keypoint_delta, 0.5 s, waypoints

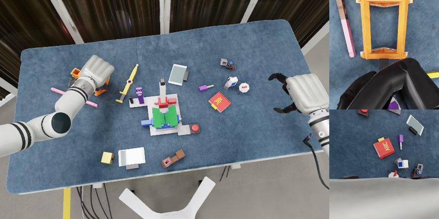R 335 583 273, -51 83 24, -22 -39 89, 84, tips -24 79 127, -34 149 136, -30 86 77, -42 86 60, -61 81 54. L -223 676 365, -3 100 1, 46 0 89, 25, tips 9 94 111, 33 116 140, 31 83 84, 45 84 67, 61 81 58. Camera 760, 0 93 36, 100 0 0

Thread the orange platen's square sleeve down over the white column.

R500500500501502494498498506t500500500i500500500r500500500 L499540500503499507496499494t500500499i500500500
